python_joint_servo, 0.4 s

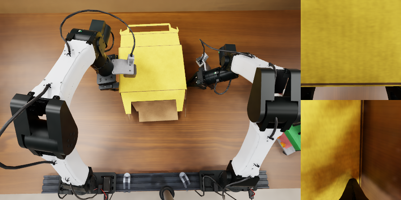R joints -3 126 78 -45 -49 -6, 376 -136 24, -2 76 -64, -1 -64 -76, 0. L joints -9 113 91 -67 12 77, 363 150 112, -1 -21 -98, -100 -4 2, 77. Camera 61 29 791, 31 -1 -95, -2 -100 0
right.servo_j([-0.056, 2.205, 1.357, -0.790, -0.857, -0.100])
right.gripper.move(0.000)
left.servo_j([-0.155, 1.964, 1.593, -1.174, 0.205, 1.346])
left.gripper.move(0.077)

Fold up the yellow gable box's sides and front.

right.servo_j([-0.081, 2.180, 1.369, -0.850, -0.838, -0.136])
left.servo_j([-0.171, 1.958, 1.605, -1.179, 0.250, 1.346])
left.gripper.move(0.078)
